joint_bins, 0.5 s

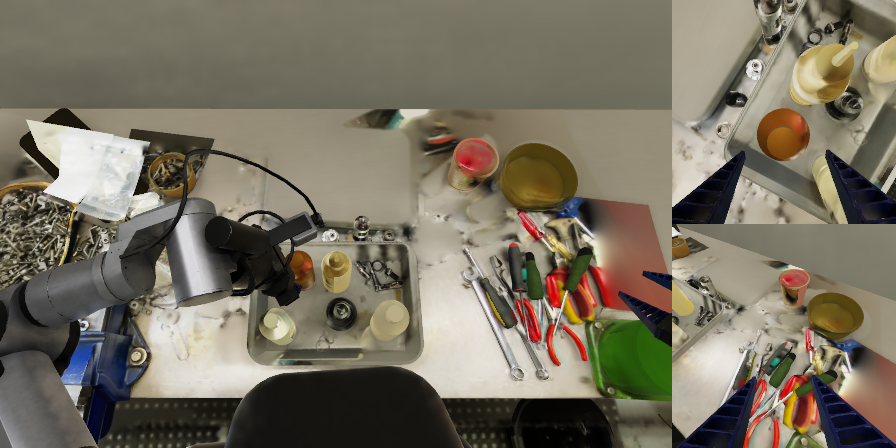R joints 83 -74 -66 -96 17 -61 2, 247 -510 235, 70 42 -58, 51 -86 -1, 57. L joints -70 56 -47 -121 79 84 75, 344 49 138, 17 -34 -92, -90 -44 0, 82. Camera 145 -24 866, 36 -3 -93, -8 -100 0

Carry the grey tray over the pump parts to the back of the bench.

128 128 128 128 128 128 128 138 125 133 133 125 136 132 127 202
